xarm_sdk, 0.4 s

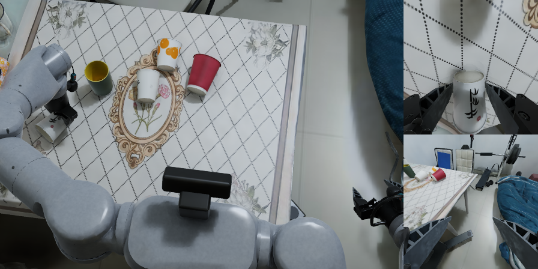R 240 -408 181, 74 28 -61, 36 -93 0, 82. L 371 460 29, -18 11 -98, -52 -85 0, 60. Camera -161 -37 1388, 37 5 -93, 13 -99 0
right.set_servo_cartesian([239.9, -407.8, 181.4, 180.0, -52.2, 21.1])
right.set_gripper_position(843)
left.set_servo_cartesian([370.8, 459.8, 29.0, 179.9, 12.1, -31.7])
left.set_gripper_position(617)

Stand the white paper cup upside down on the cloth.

left.set_servo_cartesian([367.9, 461.9, 48.0, 180.1, 12.2, -31.7])
left.set_gripper_position(565)
